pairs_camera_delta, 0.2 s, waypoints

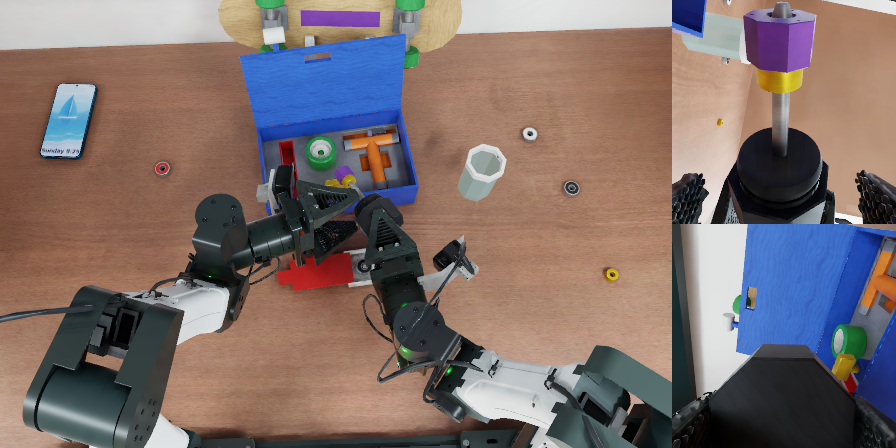R 66 5 776, -21 -88 44, 20 40 90, 56. L 15 -17 788, 93 -31 20, 0 -54 -84, 74. Camera 891, -1 -37 -93

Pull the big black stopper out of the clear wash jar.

R: position x=+0 y=+0 z=+0 grip=-41 | L: position x=+9 y=-3 z=+3 rotation rx=+0.5 ry=-0.5 rz=+0.1 grip=-1
